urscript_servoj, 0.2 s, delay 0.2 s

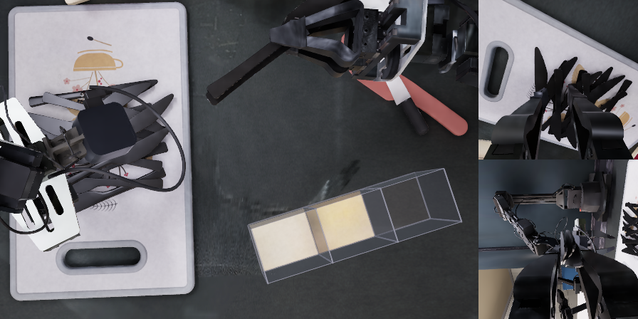R joints -2 -8 61 6 -52 87, 31 -50 220, 12 99 0, 0 0 -100, 10. L joints -19 -3 39 2 53 -45, -97 201 65, 0 -2 -100, 89 46 -1, 23. Camera -116 -2 709, 7 -2 -100, 0 -100 2
servoj([-0.0328, -0.1428, 1.0628, 0.1064, -0.9158, 1.5243]) # right
rq_move(214) # right
servoj([-0.3282, -0.0518, 0.6844, 0.0275, 0.9265, -0.7904]) # left
rq_move(165) # left

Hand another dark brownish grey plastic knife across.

rq_move(255) # right
servoj([-0.3411, -0.0113, 0.7136, 0.0241, 0.8784, -0.8005]) # left
rq_move(166) # left
